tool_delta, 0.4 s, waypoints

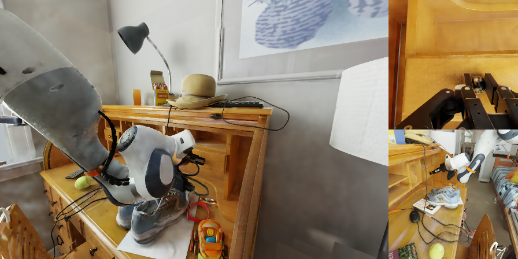R 29 242 538, 54 47 69, -79 0 62, 22. Camera 437, 0 19 98, 100 -1 0

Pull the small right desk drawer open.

R532492440500500500478
